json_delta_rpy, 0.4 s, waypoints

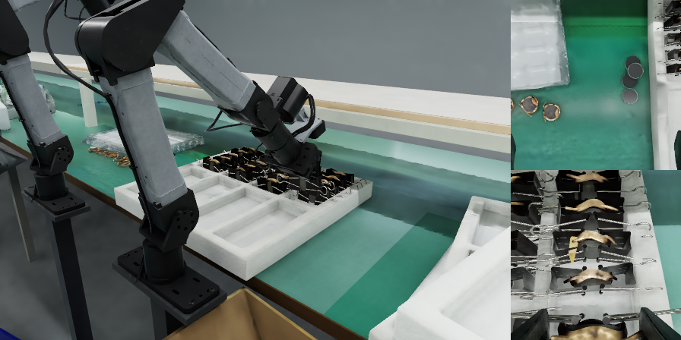R 359 -257 108, 72 -2 -70, -2 -100 1, 56. L 273 270 323, 49 -2 -87, 0 -100 2, 98. Camera -288 -689 400, 70 63 -35, 67 -74 0

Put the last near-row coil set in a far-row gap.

{"right": {"position": {"x": 2.5, "y": 1.1, "z": -20.7}, "rotation": {"roll": -1.0, "pitch": 2.2, "yaw": 0.0}, "grip": 0.45}, "left": {"position": {"x": 0.1, "y": 0.0, "z": 0.2}, "rotation": {"roll": 0.0, "pitch": -0.1, "yaw": 0.0}}}
